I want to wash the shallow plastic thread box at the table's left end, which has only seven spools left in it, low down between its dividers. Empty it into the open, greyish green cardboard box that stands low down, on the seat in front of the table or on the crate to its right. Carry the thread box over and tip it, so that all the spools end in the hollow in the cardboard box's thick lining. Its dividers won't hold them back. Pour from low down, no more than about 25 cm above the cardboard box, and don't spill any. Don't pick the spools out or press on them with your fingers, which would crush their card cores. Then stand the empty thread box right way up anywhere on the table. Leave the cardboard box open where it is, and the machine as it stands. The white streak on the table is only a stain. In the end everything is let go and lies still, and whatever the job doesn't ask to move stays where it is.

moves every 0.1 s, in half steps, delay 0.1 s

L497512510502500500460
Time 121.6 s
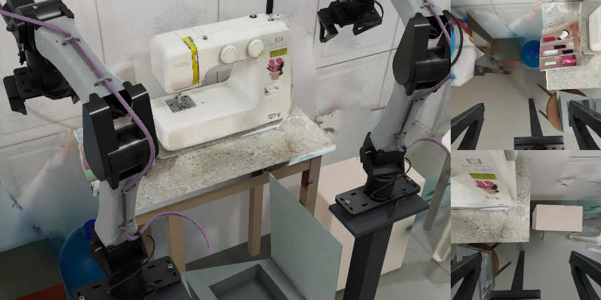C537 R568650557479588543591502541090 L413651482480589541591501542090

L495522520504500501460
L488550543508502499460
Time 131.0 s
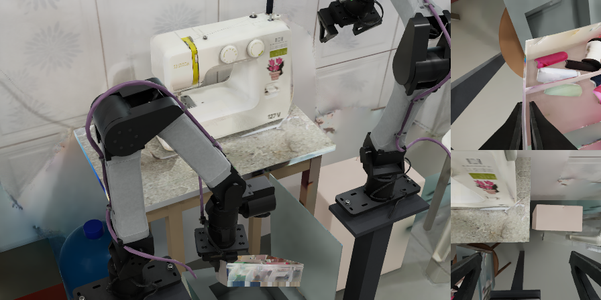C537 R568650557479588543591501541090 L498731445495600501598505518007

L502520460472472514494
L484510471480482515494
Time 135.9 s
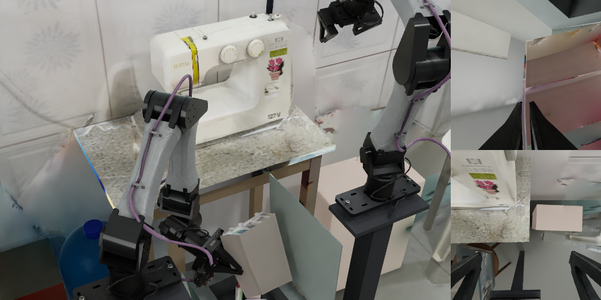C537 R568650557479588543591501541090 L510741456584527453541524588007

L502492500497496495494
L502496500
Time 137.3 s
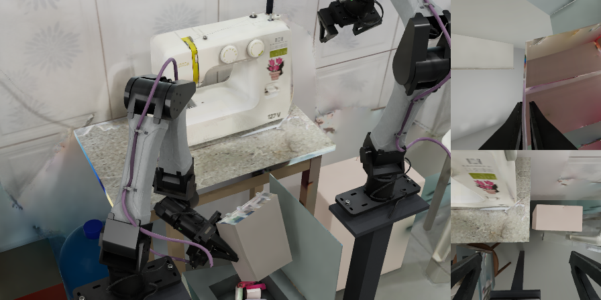C537 R568650557479588543591501541090 L506728455580539455549500587007

L408460549578524534494
L400464550575522537494
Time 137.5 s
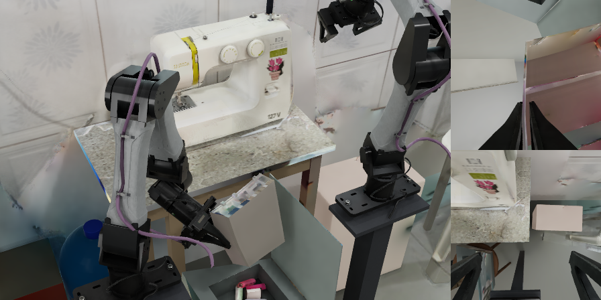C537 R568650557479588543591501541090 L502723460577551463552484584007

L390464551575522539494
L385464554575520541494
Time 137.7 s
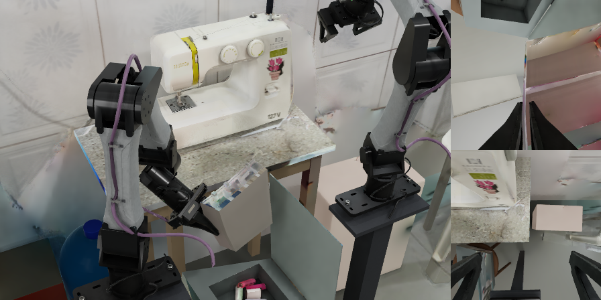C537 R568650557479588543591501541090 L495718465573563473555471579007

L380462557574520545494
L377458565576518549494
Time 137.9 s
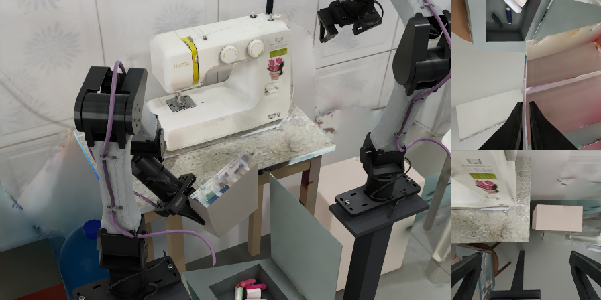C537 R568650557479588543591501541090 L485714470566574488559459570007

L374456571575518553494
L370454576577516556494
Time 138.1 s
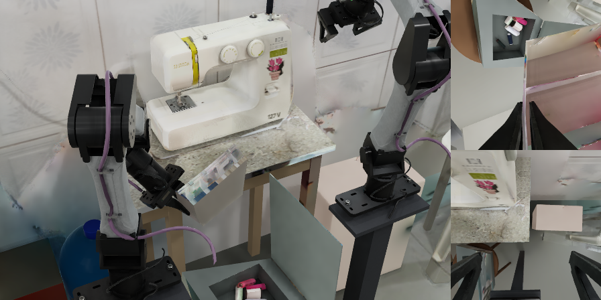C537 R568650557479588543591501541090 L479711474560580497562455564007

L365456577574514561494
L359456580573514565494
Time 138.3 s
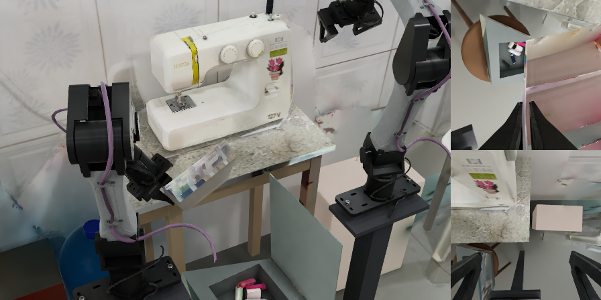C537 R568650557479588543591501541090 L470708478552585511568451555007

L354462588573512569494
L348464597572510575494
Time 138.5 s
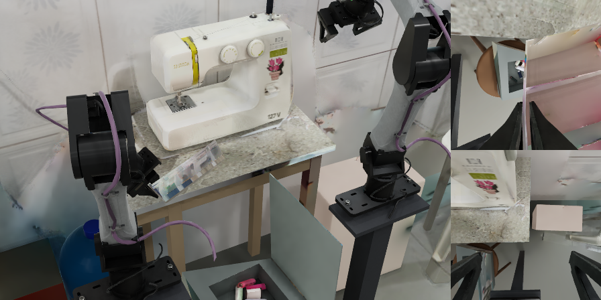C537 R568650557479588543591501541090 L461706481542588524574452548007

L345470605571510579494
L343476608569508583494
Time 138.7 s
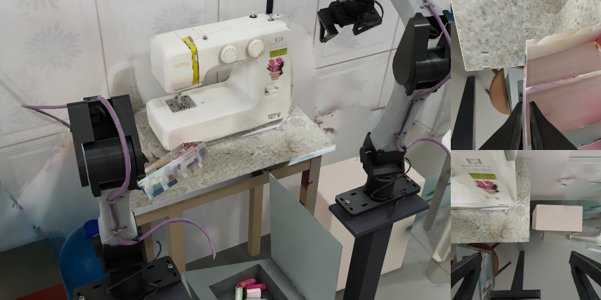C537 R568650557479588543591501541090 L449705488527588540582457538007

L354484612565506582494
L363486621563506582494
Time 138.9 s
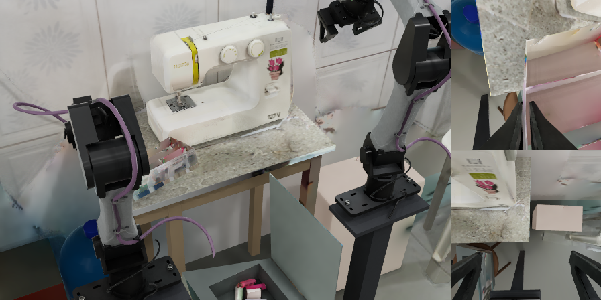C537 R568650557479588543591501541090 L443706492518586548587463534007

L390500619556506571494
L404506615554504562494
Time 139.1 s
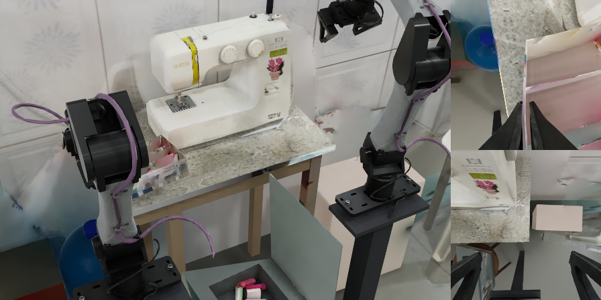C537 R568650557479588543591501541090 L436710497508583555592472528007

L423506596545502549494
L436502580539498540494
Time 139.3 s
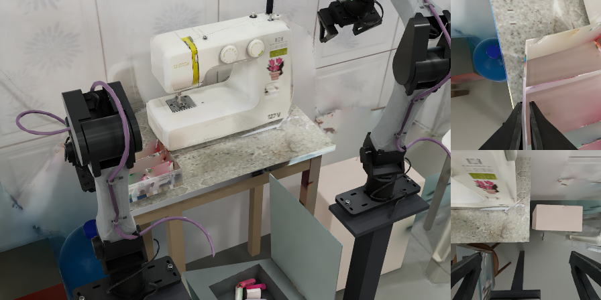C537 R568650557479588543591501541090 L433716502503580560594478525007

L446490567534496533494
L452494552526494528494
